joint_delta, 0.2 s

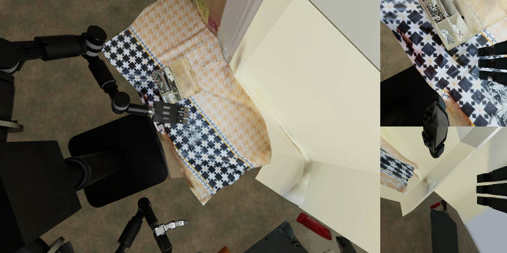R joints 95 -73 -123 -49 86 -126 -10, 344 -468 196, 92 0 -39, -1 100 -3, 114, tips -112 -40 144, -161 -174 131, -136 -196 131, -109 -214 123. L joints -129 -60 -15 93 15 -58 112, 424 89 45, -38 17 -91, 91 24 -33, 114, tips -113 42 144, -159 170 122, -135 194 124, -106 210 119. Camera 519 -35 1200, 2 4 -100, 93 -37 0

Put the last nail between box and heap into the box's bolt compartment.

Rt500500500i501501500m501501500r500500500 L520462490499530429491500t500500500i500500500m500500500r500500499
